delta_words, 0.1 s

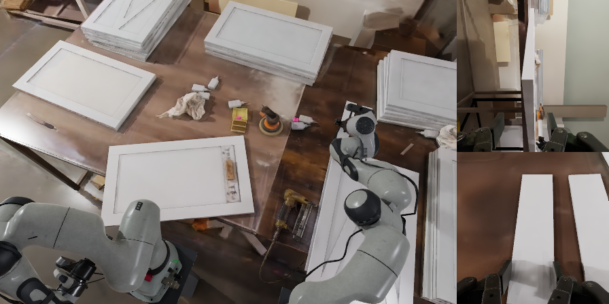R 597 1192 787, 21 82 54, 93 0 -37, 53. L -506 1196 236, 45 0 90, 0 -100 0, 56. Camera 1203, 0 88 47, 100 0 0

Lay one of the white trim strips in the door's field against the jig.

R left 4 up 46 near 4 tipaway 0 close 20 L right 0 close 1
